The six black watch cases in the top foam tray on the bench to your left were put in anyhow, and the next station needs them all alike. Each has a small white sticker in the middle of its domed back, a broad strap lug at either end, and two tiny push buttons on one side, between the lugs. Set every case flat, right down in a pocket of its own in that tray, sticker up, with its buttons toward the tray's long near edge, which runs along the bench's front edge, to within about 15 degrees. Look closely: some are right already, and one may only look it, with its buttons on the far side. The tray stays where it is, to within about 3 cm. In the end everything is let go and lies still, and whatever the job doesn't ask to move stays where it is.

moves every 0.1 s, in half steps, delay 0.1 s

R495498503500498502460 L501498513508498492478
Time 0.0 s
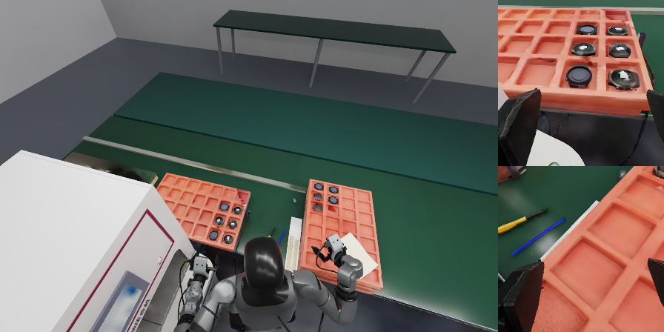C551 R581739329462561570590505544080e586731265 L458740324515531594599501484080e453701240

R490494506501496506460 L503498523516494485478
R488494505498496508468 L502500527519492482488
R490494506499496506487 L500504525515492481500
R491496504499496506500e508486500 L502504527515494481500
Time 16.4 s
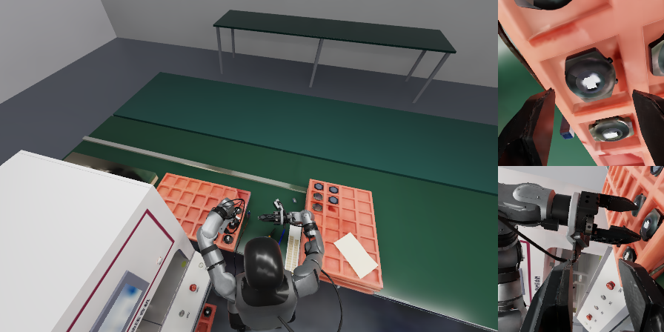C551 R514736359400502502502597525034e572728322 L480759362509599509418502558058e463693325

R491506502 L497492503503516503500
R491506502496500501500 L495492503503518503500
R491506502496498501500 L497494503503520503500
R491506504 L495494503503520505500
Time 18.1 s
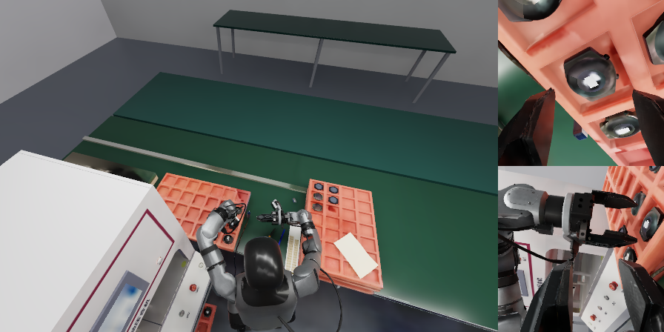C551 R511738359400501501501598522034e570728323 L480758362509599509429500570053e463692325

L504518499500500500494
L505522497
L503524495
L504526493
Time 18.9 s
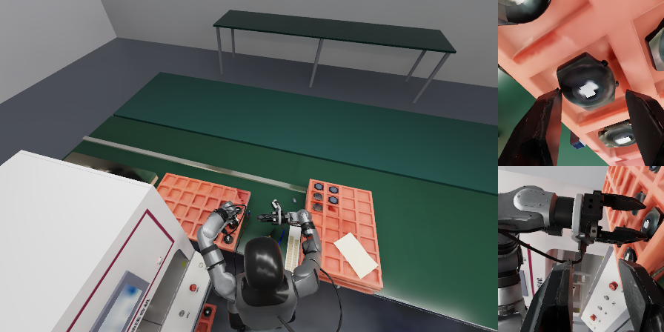C551 R511738359400501501501598522034e570728323 L480762363508599510429498571048e463694326

L503512495
L504512493
L502512492
L501508494
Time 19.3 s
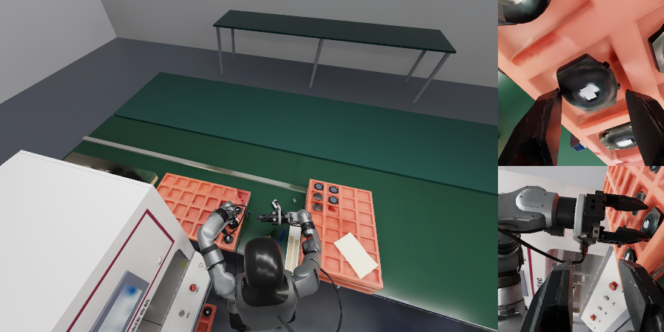C551 R511738359400501501501598522034e570728323 L480763363508599510429499570048e463694326

L501508494
L501508494
L501508494
L504502493
L504496491
L504496491
L503496497
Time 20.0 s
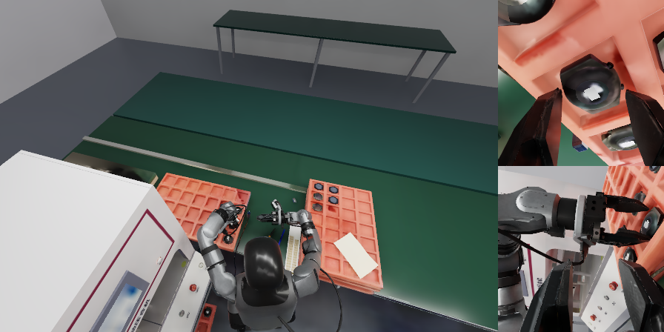C551 R511738359400501501501598522034e570728323 L481763362508599509429499570047e463694326

L504496501
L502498500
L501502502
L501508502
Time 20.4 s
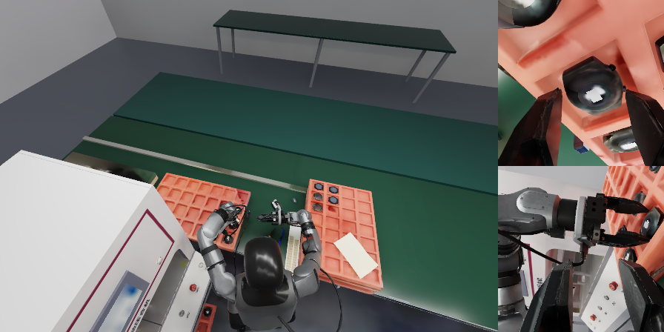C551 R511738359400501501501598522034e570728323 L481763362508599509429500570047e463694326

L502508500
L501504502
hold
hold
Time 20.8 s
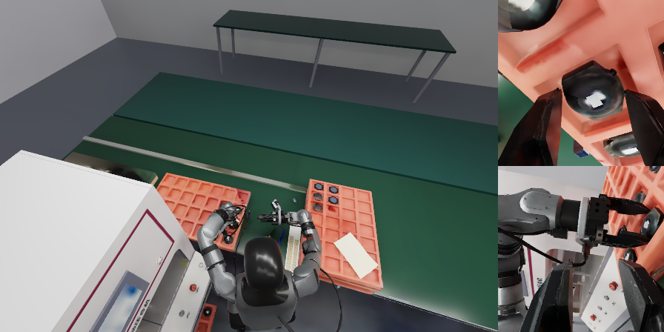C551 R511738359400501501501598522034e570728323 L481764362508599509429500570047e463695326

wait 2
L502500500500500500485
L502500500500500500485
L502500500500500500489
L500500500500502500490
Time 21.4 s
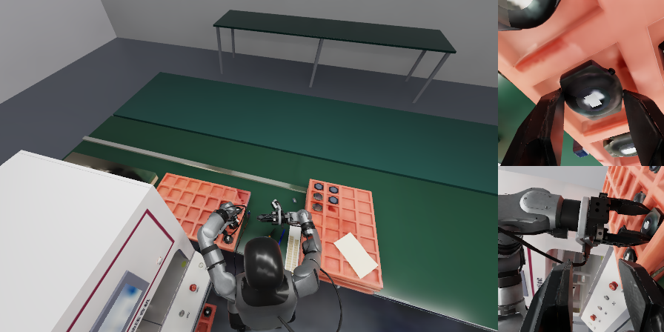C551 R511738359400501501501598522034e570728323 L481764362508599509429500570044e463695326

L500500500500502500490
L501480502
L499462504
L499456506
L495460505
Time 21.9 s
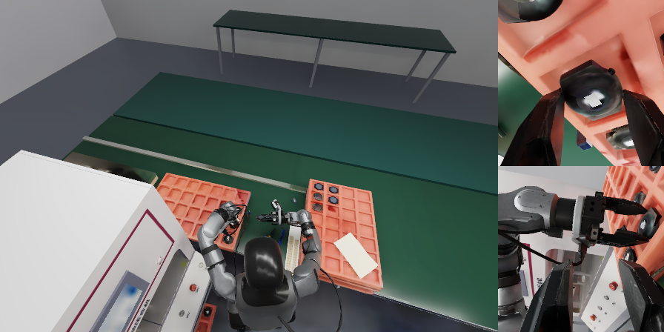C551 R511738359400501501501598522034e570728323 L482761362510599508429501571044e463693326

L494480501
L494494501
L493498503501460502490
L495496503501422502490
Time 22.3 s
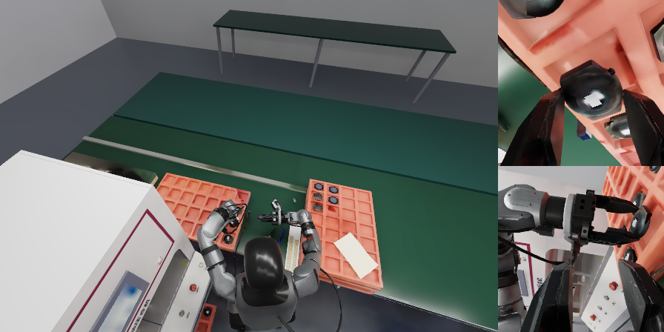C551 R511738359400501501501598522034e570728323 L481759362508599509428499569044e463692325

L501496496499396498490
L508492494497392495490
L512492493498392491490
L503496495497388493490
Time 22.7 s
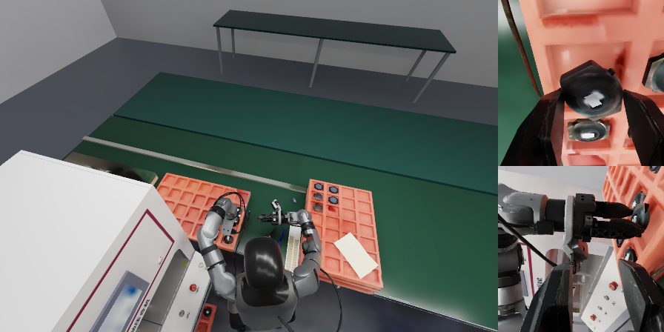C551 R511738359400501501501598522034e570728323 L481759363498599513401497512044e462694325

L503498495499388494490
L504494499499388496490e480504491
L502494499501398496490e487508495
L506494499501408496490
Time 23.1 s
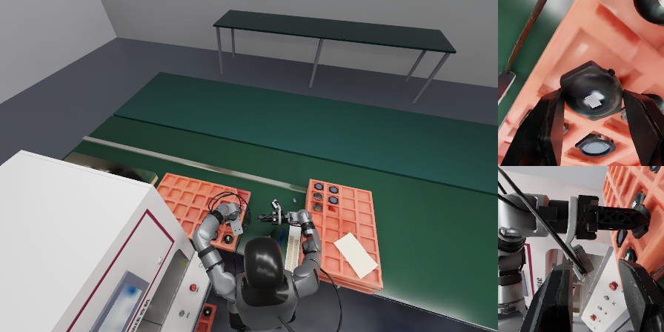C551 R511738359400501501501598522034e570728323 L481760362491599511414498449044e459694324

L508494500501444496490
L506496499501472496490
L506496499501492496490
L504496499
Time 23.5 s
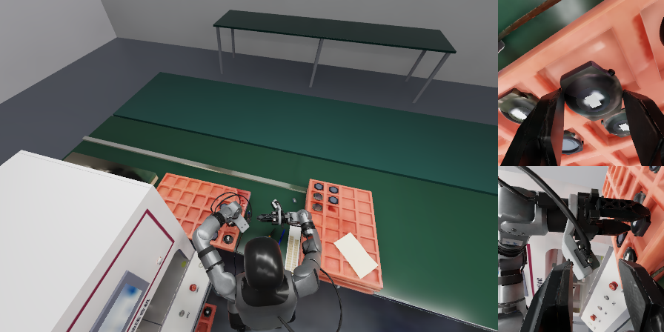C551 R511738359400501501501598522034e570728323 L481760362489599509429498430044e459695324

L504494501
L504494501
L504496501
L502496500
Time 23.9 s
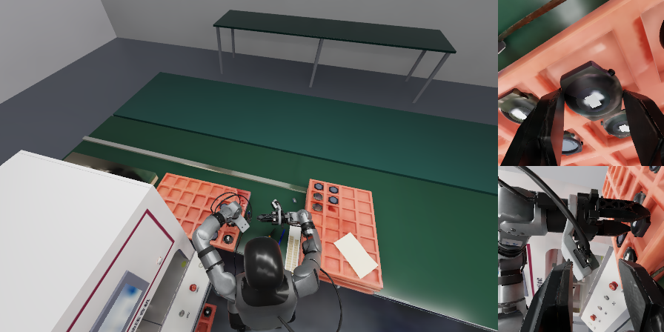C551 R511738359400501501501598522034e570728323 L482759362490599509429499429044e458695324

hold
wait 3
L502506500
L504512499500498500490
L504516499
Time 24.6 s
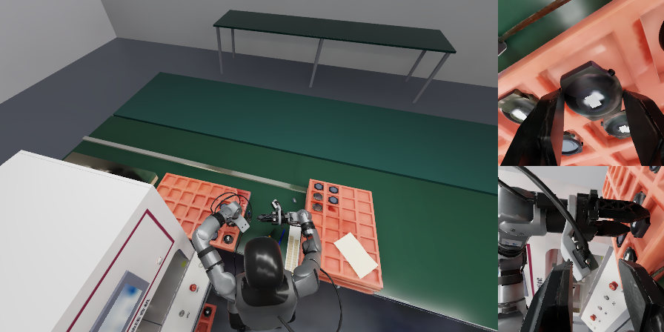C551 R511738359400501501501598522034e570728323 L482759362490599509430499429044e459695324

L502520499
L499524496
L499524498
L496520499
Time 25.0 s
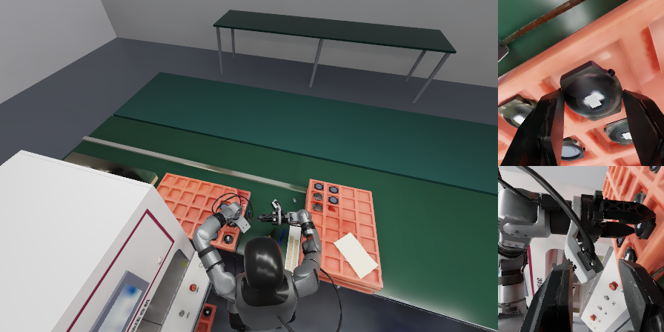C551 R511738359400501501501598522034e570728323 L483761362491599509430500429044e459696324

L494518499
L492514498
L492512498
L494512499
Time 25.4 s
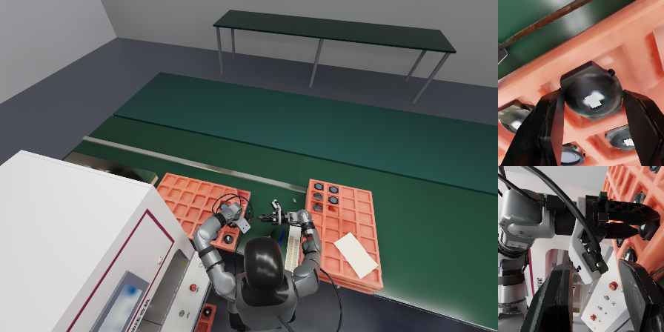C551 R511738359400501501501598522034e570728323 L483762362491599509430500429044e459696324

L494510499
L494510499
L494508499
L496504499
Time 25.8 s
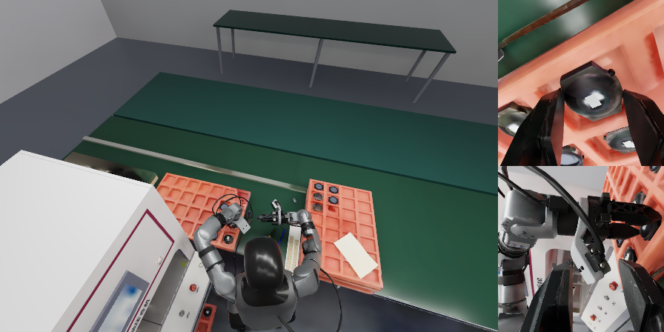C551 R511738359400501501501598522034e570728323 L483764362490599508430499429044e459697325

L498502500
hold
hold
L500500500500500500514
L500500500500500500507
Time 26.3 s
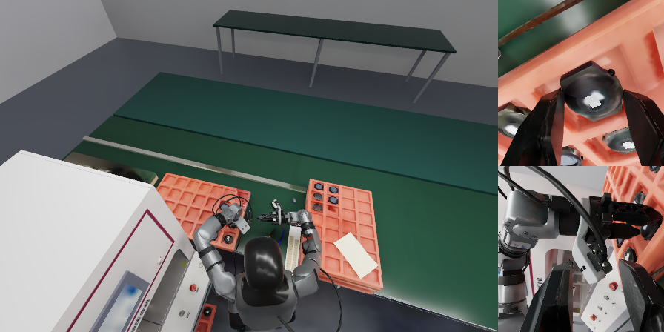C551 R511738359400501501501598522034e570728323 L482764362490599508430499429045e459697325

hold
hold
hold
hold
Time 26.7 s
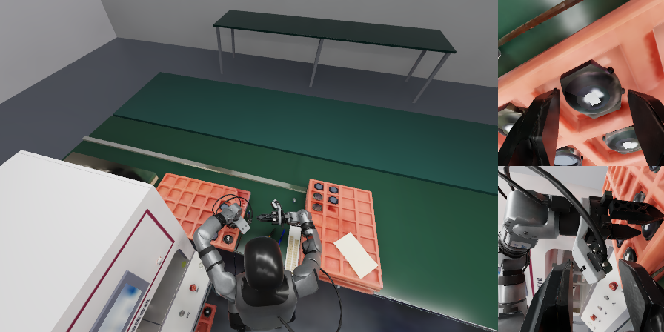C551 R511738359400501501501598522034e570728323 L482764362490599508430499428051e459696324

hold
L501482502
L501464506
L503456505
L507454506
L506474499
L507492497
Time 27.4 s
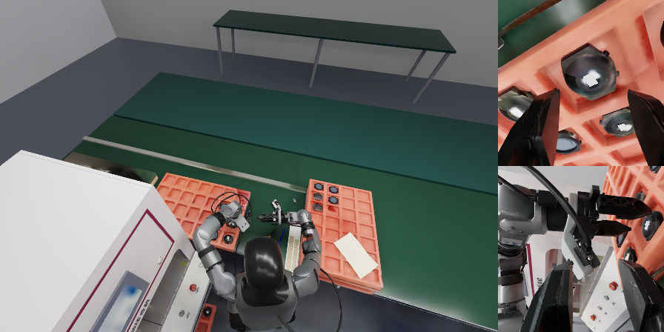C551 R511738359400501501501598522034e570728323 L481759362488599508431498428051e459695324

L507492504504516493507
L506488510507532489507
L503484513510542486500
L505484514510544486500
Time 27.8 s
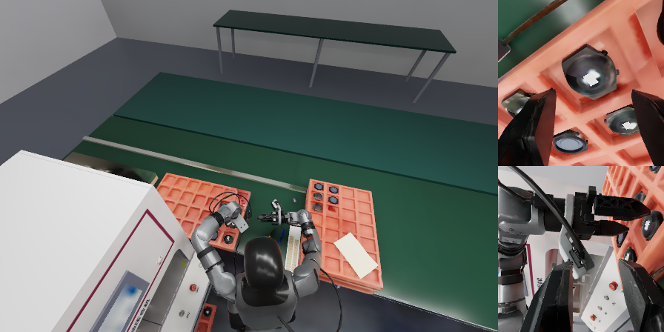C551 R511738359400501501501598522034e570728323 L482758363495599512421503438057e457695323

L505488512509546488500
L504490511509548488500
L502488511509546488500
L500488510509546490500
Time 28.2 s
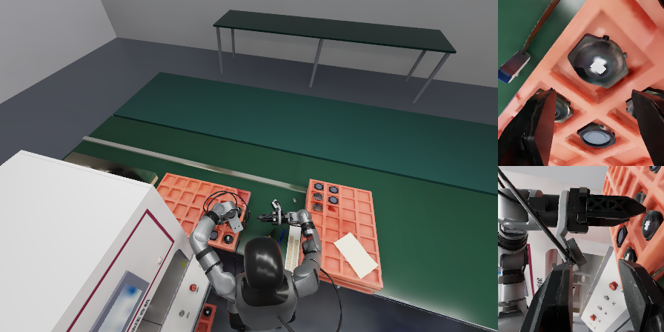C551 R511738359400501501501598522034e570728323 L482757365504599516409511459057e456695322

L500488508511546490500
L498490508511546490500e498514501
L499492506510546492500e500514502
L494490507512546493500
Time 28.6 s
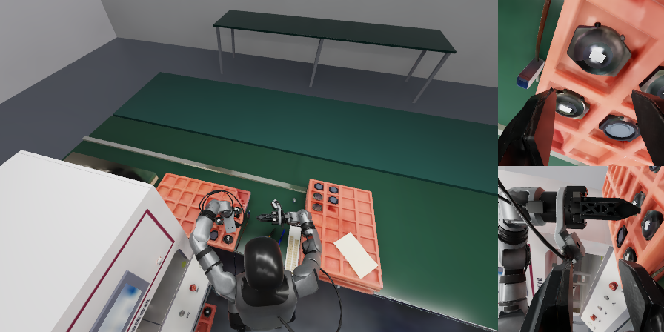C551 R511738359400501501501598522034e570728323 L481756366515597519403517486057e455696322

L496488507514546495500
L493492504513544497500
L491496504513544497500
L490496506513546497500
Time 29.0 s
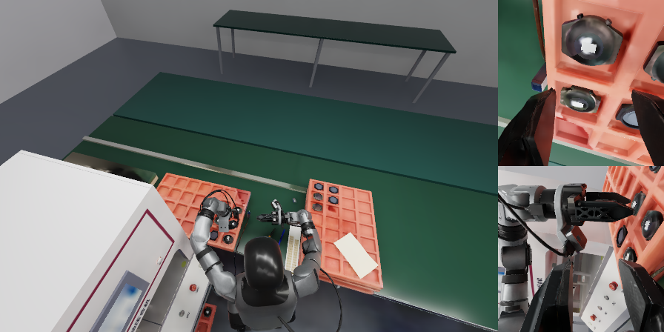C551 R511738359400501501501598522034e570728323 L480755368524595521403521514057e456697323

L487496503513546499500
L485496505514546501500
L485496505516546502500
L482496506518546504500
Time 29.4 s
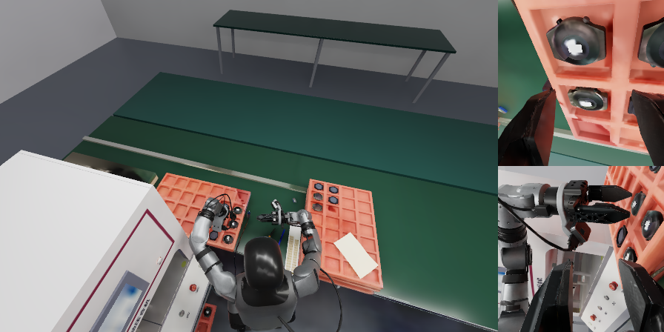C551 R511738359400501501501598522034e570728323 L478755368532593520411522540057e455697322

L482494506518546504500
L482494506518548504500
L480494506518548504500
L479496503519548507500
